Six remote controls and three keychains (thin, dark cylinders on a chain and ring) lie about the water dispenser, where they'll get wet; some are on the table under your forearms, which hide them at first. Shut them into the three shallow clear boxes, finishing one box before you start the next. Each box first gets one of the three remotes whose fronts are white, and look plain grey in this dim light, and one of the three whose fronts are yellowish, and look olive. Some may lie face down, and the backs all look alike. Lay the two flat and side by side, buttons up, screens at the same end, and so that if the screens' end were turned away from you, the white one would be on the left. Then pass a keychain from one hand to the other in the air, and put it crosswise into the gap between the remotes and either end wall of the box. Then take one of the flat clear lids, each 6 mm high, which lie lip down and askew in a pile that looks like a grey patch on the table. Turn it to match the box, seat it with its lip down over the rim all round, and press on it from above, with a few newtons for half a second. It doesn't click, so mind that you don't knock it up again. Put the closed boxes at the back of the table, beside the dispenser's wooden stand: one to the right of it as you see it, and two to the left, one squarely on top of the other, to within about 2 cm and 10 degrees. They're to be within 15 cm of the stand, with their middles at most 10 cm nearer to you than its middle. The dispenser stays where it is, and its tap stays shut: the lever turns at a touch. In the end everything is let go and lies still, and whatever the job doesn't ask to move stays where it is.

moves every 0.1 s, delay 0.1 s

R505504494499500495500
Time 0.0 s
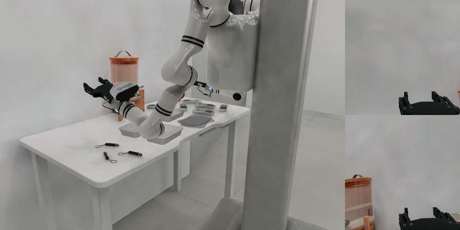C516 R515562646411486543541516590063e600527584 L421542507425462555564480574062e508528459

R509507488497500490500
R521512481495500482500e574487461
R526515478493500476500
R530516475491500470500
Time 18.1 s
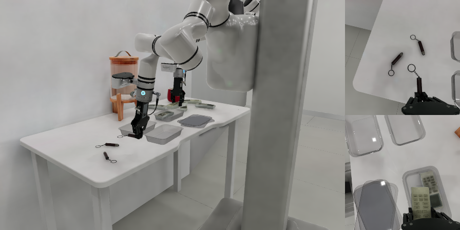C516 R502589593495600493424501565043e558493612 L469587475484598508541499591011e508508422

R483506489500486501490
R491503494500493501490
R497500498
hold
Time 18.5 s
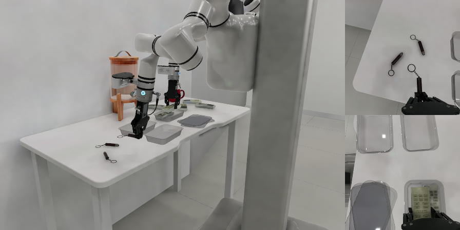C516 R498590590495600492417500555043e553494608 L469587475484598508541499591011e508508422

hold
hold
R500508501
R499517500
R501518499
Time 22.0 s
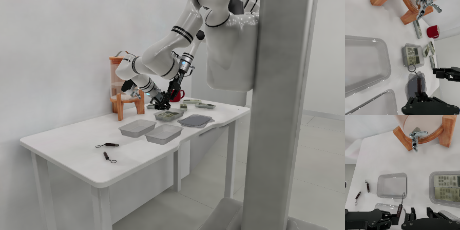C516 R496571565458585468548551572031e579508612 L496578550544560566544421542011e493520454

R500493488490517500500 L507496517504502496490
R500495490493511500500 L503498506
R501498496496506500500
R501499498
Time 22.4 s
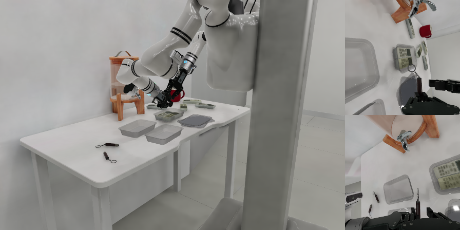C516 R496569562453582467560557556031e583513609 L498577554547557567542418539011e492520459

hold
hold
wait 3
R497508498
R494517495500502500500
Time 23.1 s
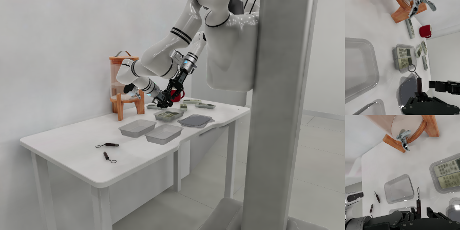C516 R495570562452581468560558556031e583514607 L498577555548557567542418539011e492520459

R494519493
R494515493
R494513494
R494513493
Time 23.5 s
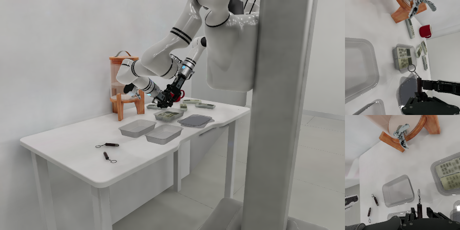C516 R493576560451581468561558554031e583516605 L498577555548557567542418539011e493520459

R496507495500500500469
R499502498500500500469
R500501499500500499482
R501501499500500499490
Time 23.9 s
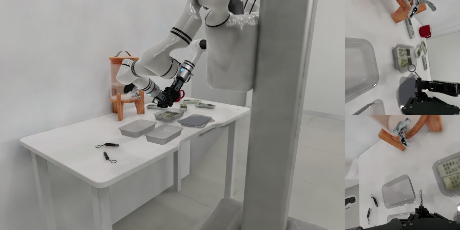C516 R492578558451581468561558554011e582517603 L498577555548556567542418539011e493520459

R501501499500500500490
R501501500500500500490
hold
hold
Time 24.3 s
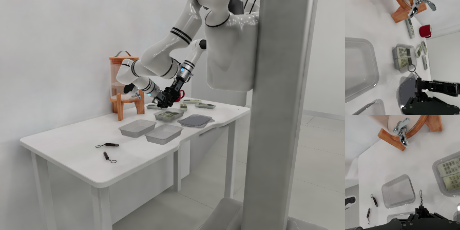C516 R492578558451581468561558554011e582517603 L498577555548556567542418539011e493520459

hold
hold
L500500500500499500516
L500500500500499500516
L500500500500500500513
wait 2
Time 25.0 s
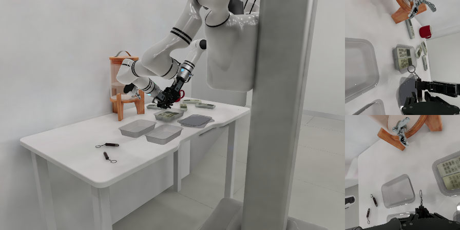C516 R492578558451581468561558554011e582517603 L497577555547557568542418539026e493520458

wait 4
L495494492
L490487485
R503503512502498498490 L487486480496498504536
R506506523505497497490 L490487479493497506536
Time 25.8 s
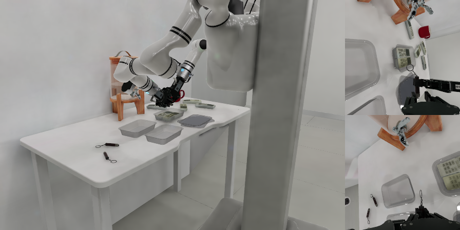C516 R493579559453582468561557556011e581516605 L495572550546559567542419542039e492519456

R510509544508496495490 L509504494487496512523
R514511554510493493490 L525522509481494517506
R515513566512494492490 L539525523479495521500
R516513567512493492490 L540527529477493523500
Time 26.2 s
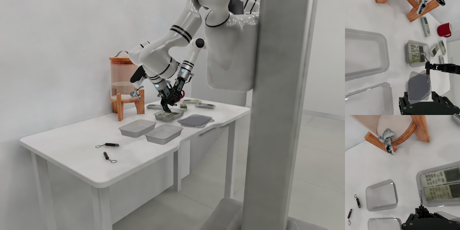C516 R498584579463590476559543569011e580509611 L503581550525583549549445568062e493519461

R516513565512494492490 L540522531480496522500
R515512562511495493490 L538519529482497519500e519494591
R512509546508495495490 L531515521486497513500e510482574
R510507535506497495490 L522510516490500510500
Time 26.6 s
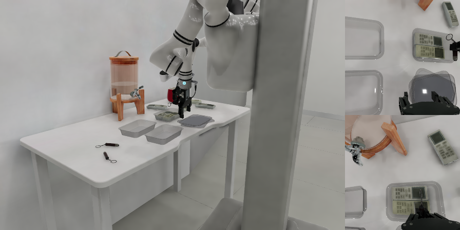C516 R504589603474596487555526580011e579503616 L518590559499597524552480583062e497519489

R504503516503499497490 L509505508495501506500
R501500505 L502499505500502503500
hold
Le497497502
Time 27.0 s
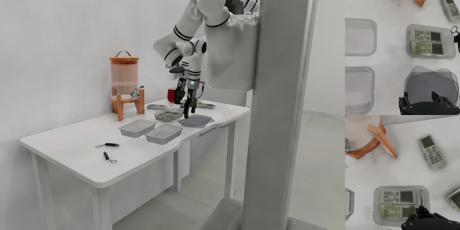C516 R505590607476597489554523581011e577501617 L520591561494598520553486584062e497514500

Le497497502
hold
hold
hold
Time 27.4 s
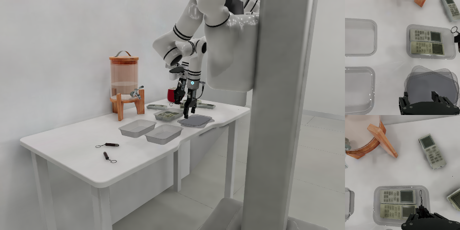C516 R505590607476597489555522581011e577502616 L520591561494598520553486584062e497514501

hold
R500510500
R501520501
R502522499
R501520498
R500516497
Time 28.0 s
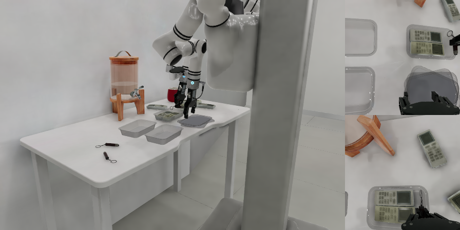C516 R505597608476597490555522581011e577504615 L520591561494598520553486584062e497513501

R500513497
R500507498500500501514
R500503498500500500506
R500501498
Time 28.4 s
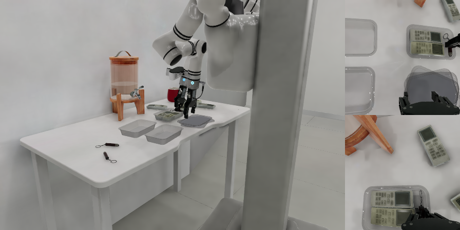C516 R506600608476597490555522581018e577506614 L520591561494598520553486584062e497513501

hold
hold
R499500498
hold
hold
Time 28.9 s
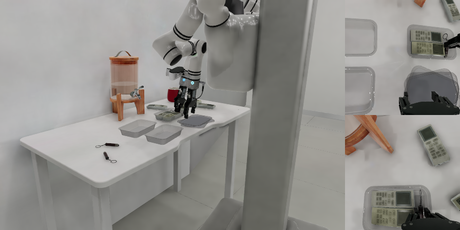C516 R506600608476597490555522581017e577505614 L520591561494598520553486584062e497513501

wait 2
R500489500
R500478500
R512473495501499500540
R526473488503499499540
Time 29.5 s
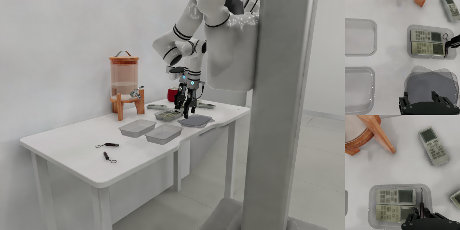C516 R507593606477597489555522581029e580504615 L520591561494598520553486584062e497513501

R543488480504498496533
R552500474505497495515
R554505472504498495505
R549504474504498496500
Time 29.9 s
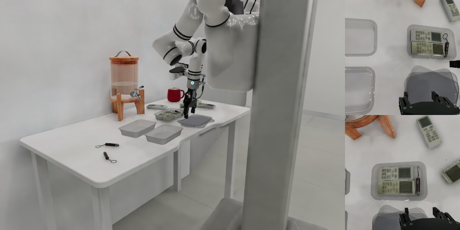C516 R526591595483598494554514583061e589503617 L520591561494598520553486584062e497513501

R537503481503499497500
R527502485502499498500
R513501493
R505500496
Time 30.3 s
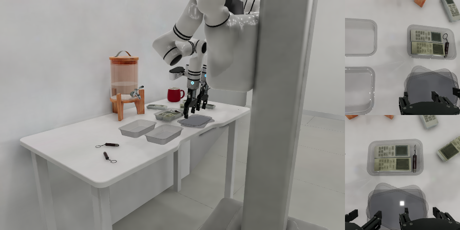C516 R538592589486599497553510584061e596505615 L520591561494598520553486584062e497513501

hold
hold
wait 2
R500503500 L501503501
R500506500 L501506501
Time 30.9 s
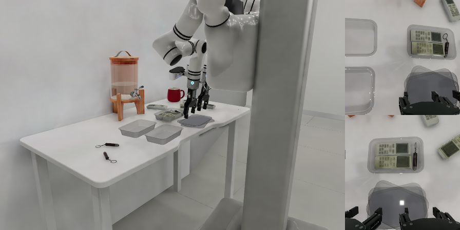C516 R538592589486599498554509584061e596506615 L520592561494598520553486584062e496513501

R500506499 L501506500e493491505
R500506499 L501506500e491488507
R500507499 L497506502
R500506499 L498505501
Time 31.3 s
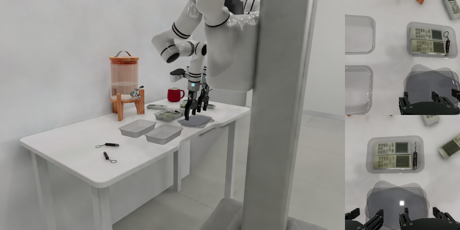C516 R538595589486599498554509584061e596507614 L520594562494598520553486584062e495511503

R500506499 L500505500
R500507499 L501507500e494489507
R500507499 L501506500e492486509
R500506499 L497504502
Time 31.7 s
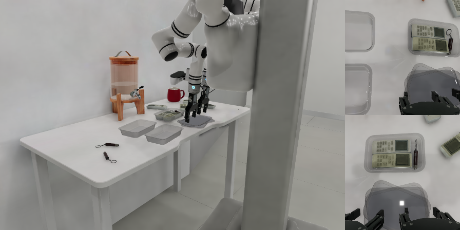C516 R538597589486599498554509584061e597508613 L521597561494598520553486584062e494509504

R500507499 L498506501
R500506500 L499506499
R500506500 L501506500e497492506
R500506500 L501507500e497490508
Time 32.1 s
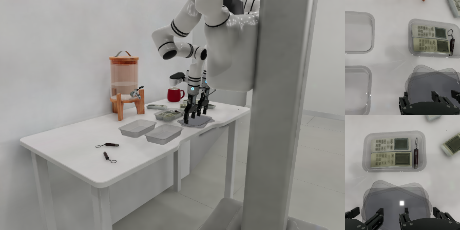C516 R537599589486599498554510584061e597509613 L521599561494598520552486584062e493507505

R501506499 L497504502
R500505499 L498503500
R500503499 L499502500
Le499496503
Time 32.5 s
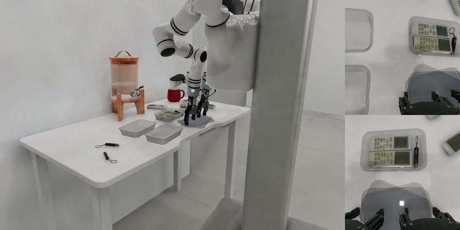C516 R538601589486599498554510584061e597509612 L521601562494598520553486584062e493505507

Le499496503
hold
hold
hold
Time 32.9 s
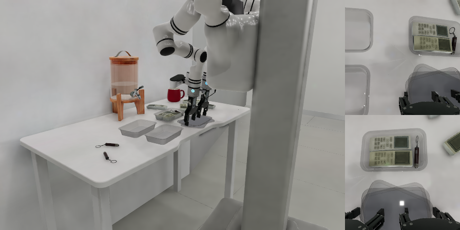C516 R538601588486599498554510584061e597509612 L521601562494598520553486584062e493505507

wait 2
R499500498 L501500502
R497500496 L503500504
R497500495 L505500505
R496500495 L505500505e502491509
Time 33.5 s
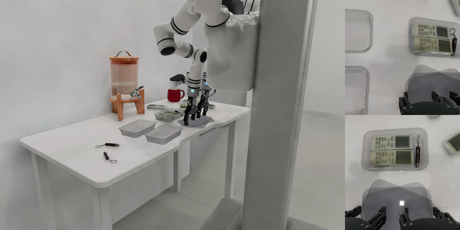C516 R537601587486599498554509584062e596510612 L521601563493598520552486584062e493504508

R497500495 L504500504e500489510
R497499495 L504499504
R497492495 L504492504
R497485495 L504485504
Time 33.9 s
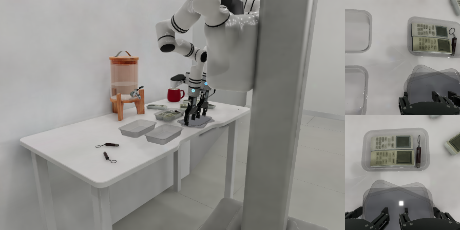C516 R537601587487599499554508584062e595510612 L521600563493598519552488584063e493500511

R495476498 L502476506
R493470500 L500470507502501498500e488476506
R479478509 L486478516503502497500e483477501
R467488517 L472488526505502497500
